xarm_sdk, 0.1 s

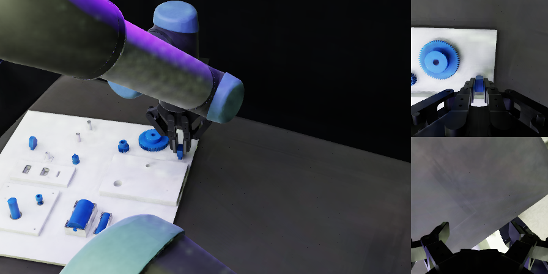R 328 -248 311, -1 1 -100, -67 -75 0, 85. L 590 236 41, 0 0 -100, 18 -98 0, 14. Camera -317 -148 911, 71 26 -66, 34 -94 0
right.set_servo_cartesian([327.6, -248.4, 310.6, 179.8, 0.9, -41.8])
right.set_gripper_position(850)
left.set_servo_cartesian([589.5, 236.3, 41.0, 180.0, 0.0, 10.4])
left.set_gripper_position(139)

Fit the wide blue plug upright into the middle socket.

right.set_servo_cartesian([327.5, -248.4, 310.5, 179.8, 0.9, -41.8])
left.set_servo_cartesian([589.2, 237.0, 43.4, 180.0, 0.0, 10.3])
left.set_gripper_position(1)
